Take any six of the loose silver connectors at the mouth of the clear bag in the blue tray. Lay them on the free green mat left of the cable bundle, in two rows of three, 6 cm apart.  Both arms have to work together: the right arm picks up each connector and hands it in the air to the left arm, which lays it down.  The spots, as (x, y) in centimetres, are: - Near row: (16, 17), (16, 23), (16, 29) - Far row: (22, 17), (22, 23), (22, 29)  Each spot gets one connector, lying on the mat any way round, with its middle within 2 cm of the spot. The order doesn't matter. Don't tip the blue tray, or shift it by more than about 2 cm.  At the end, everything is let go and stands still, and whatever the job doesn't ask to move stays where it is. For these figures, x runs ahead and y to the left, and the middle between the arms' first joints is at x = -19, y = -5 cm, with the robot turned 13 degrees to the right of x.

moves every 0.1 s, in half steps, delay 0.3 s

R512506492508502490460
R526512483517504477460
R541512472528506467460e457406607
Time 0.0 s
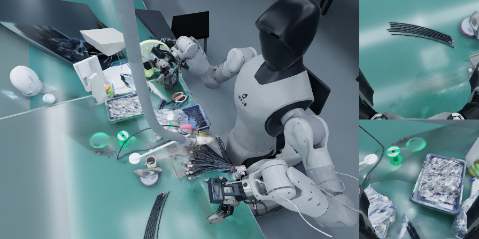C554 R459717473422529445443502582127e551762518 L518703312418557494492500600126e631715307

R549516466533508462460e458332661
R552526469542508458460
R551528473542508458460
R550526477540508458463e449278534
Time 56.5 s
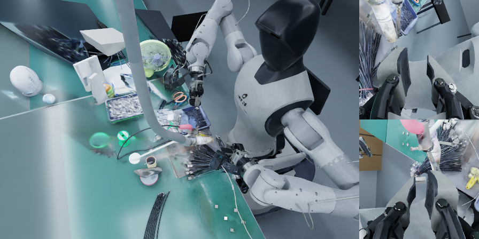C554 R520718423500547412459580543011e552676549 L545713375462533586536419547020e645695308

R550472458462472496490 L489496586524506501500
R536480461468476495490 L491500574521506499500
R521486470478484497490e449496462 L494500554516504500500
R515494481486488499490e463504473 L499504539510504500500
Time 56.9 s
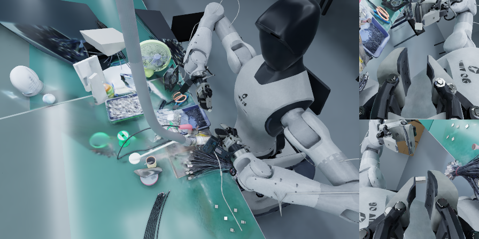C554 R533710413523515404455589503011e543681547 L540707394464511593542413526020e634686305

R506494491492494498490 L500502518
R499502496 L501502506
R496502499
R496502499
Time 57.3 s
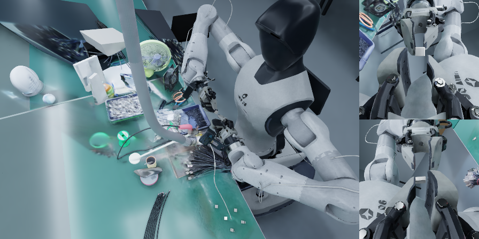C554 R538707408534500406458589485011e534680540 L539706403466501594543411516020e623680304

R496500499
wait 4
L501504513
L505506524
L507506524
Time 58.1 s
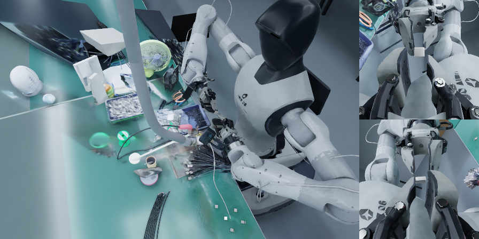C554 R538707408534500406458589484011e533680539 L539707404466501594543411516020e622679304

L502504517
L500502508498500500480
L501502504498500500480
L502502502500500500489
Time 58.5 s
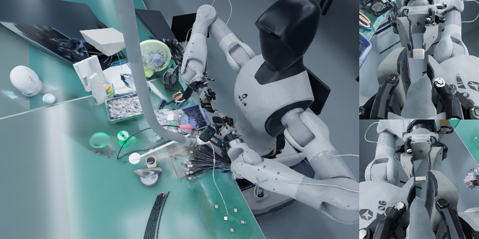C554 R538707408534500406458589484011e533680539 L539707407466500594543411516020e619678304

L502500500500500500489
L502500500500500500489
hold
hold
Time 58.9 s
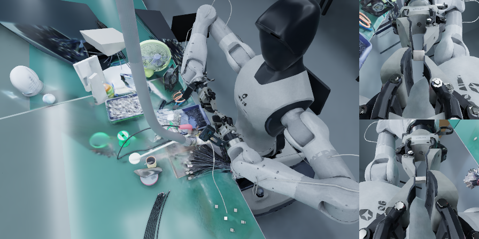C554 R537707408534500406458589485011e533680539 L539707408466500594543411516012e618678304

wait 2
R500500500500500500515
R500500502500500500515
R496500507500500500512 L507506471490500498490
R495500515 L508510438482498496490
R491500523 L506510399474492496490
R488500528 L511512379468490495490
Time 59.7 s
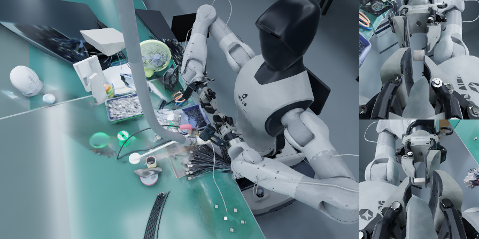C554 R538707408534500406458589484023e534680540 L540708407467502594543411517012e621679304

R485500531 L511516371464488494490
R483500531 L512524374460490495490
R483500531 L512540384456490496490
R483500531e527550527 L510554392452490495490
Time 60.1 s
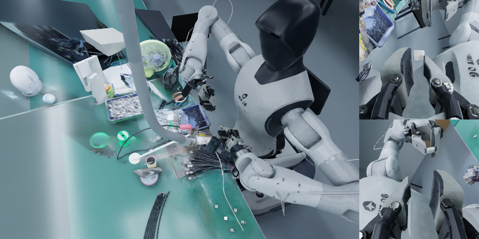C554 R536707413535500406459590484024e537684544 L544713388466524591537415536012e639690306

R481500531e525552524 L512566409451490491490
R479500528 L512574421451490491490
R479502528 L513582435451492491490
R479502528 L514588446451492491490
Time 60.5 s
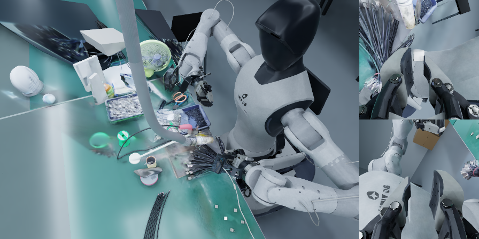C554 R534707419535500406459590485024e542692549 L548724366464555575530431565012e648699309

R477502528 L515590450451492489490
R477502528 L517592453451492489490
R477504528 L518594455452494487490
R480502526 L520596457452494487490
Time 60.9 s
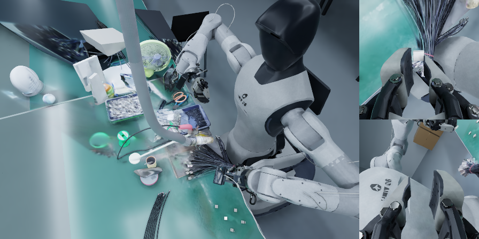C554 R530708425535500406459590484024e546701552 L550741352464581546521459589012e650699310

R480502526 L516596465461496489490
R479502528 L515594477474498490490
R480502524 L511580488487498493490
R481500520 L507564497497498495490
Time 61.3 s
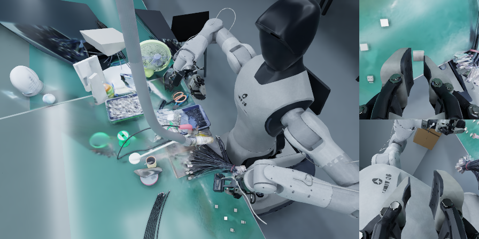C554 R527709430535500406459590485024e549708554 L552760341467594512514492599012e647696309

R486500515 L503544497
R489500512 L503532495
R495500505 L501518496
L501508496
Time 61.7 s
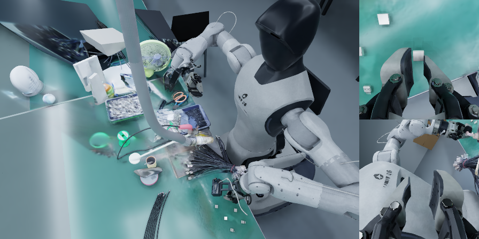C554 R523709435534500406459590484024e551714554 L553773339470595504513500599012e642692306

L501502496
L501502496
hold
hold
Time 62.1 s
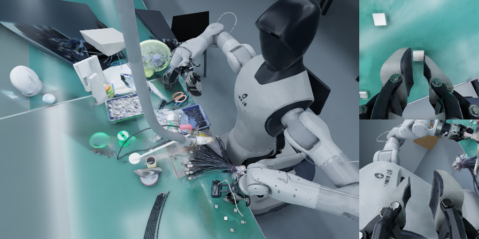C554 R523709436534499406458590484024e552715554 L553776339471596503513501599012e640691306

hold
hold
L500502500500500500514
L500500500500500500508
L500500500500500500506
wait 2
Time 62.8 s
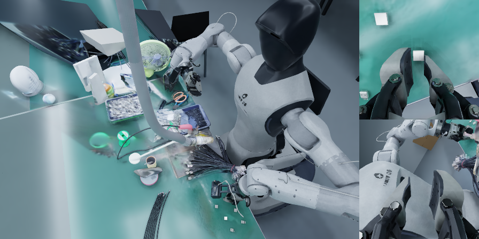C554 R522709436534500406458589484024e552715554 L553776338471596503512501599017e640691306

hold
L500498500
hold
L500482500
L500468500
L495450503500502500500
L495440505
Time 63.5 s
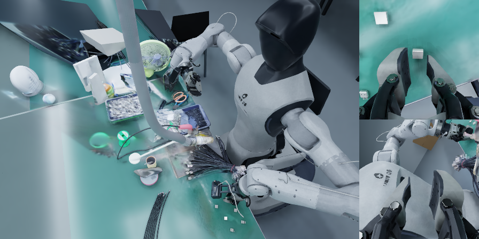C554 R522709436534500406458589484024e552715554 L554776338471596503512500599020e640691306

L483416513498502491500
L477402519496500481500
L468402515492502480500
L470414516494502480500
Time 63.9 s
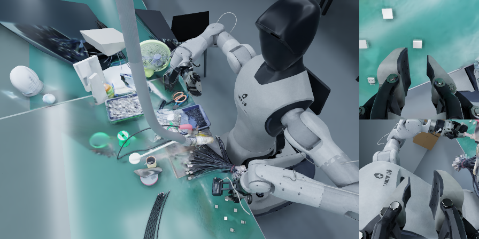C554 R522709436534500406458589484024e552715554 L554767339475597504512499599020e640691306

L477436511495500487500
L480454506496500491500
L491478504e477464509
L494490499e492476506
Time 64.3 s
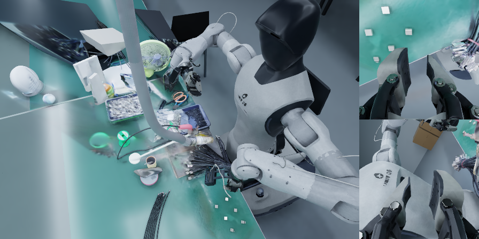C554 R522709436534500406458589484024e552715554 L550750343491600502513499599020e626678305

hold
hold
hold
hold
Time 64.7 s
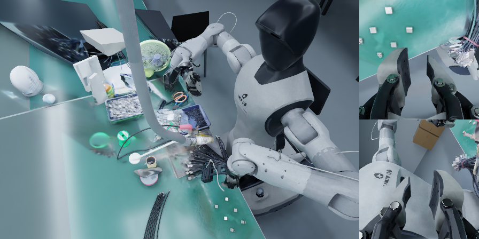C554 R522709436534500406458589484024e552715554 L549746344494600501513500599020e621672306

hold
hold
hold
hold
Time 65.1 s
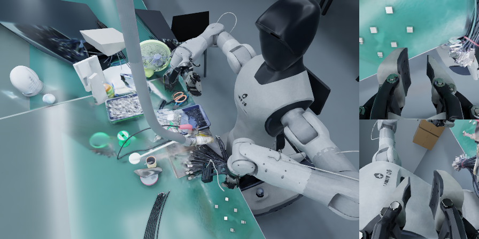C554 R522709436534500406458589484024e552715554 L549745344494600501513500599020e621672306

hold
hold
hold
hold
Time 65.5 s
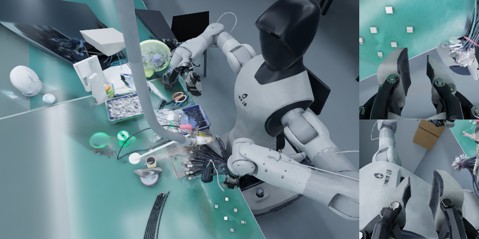C554 R522709436534500406458589484024e552715554 L549745344494600501513500599020e621672306

hold
hold
hold
hold
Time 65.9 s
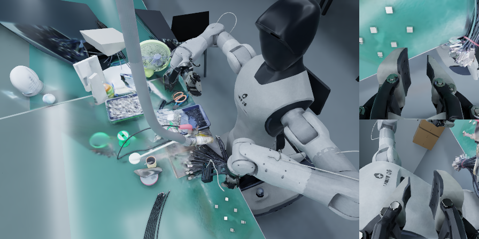C554 R522709436534500406458589484024e552715554 L549745344494600501513500599020e621672306

done
